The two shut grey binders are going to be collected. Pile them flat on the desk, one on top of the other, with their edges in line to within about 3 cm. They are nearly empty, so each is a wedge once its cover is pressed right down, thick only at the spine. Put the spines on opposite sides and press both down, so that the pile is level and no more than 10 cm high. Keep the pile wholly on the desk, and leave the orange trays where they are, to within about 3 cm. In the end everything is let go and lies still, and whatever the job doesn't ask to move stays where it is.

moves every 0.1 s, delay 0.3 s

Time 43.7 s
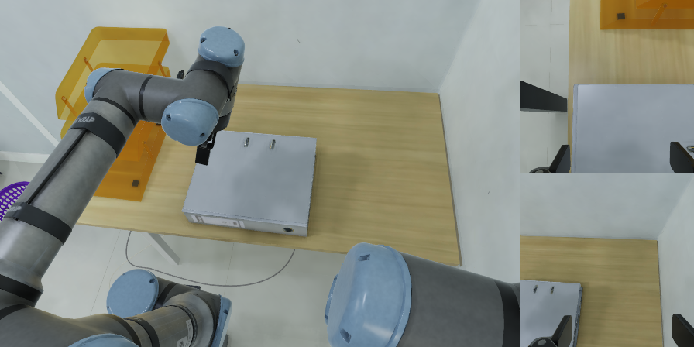C559 R555571373503589545599502490088 L451675373471596505515500599087

done
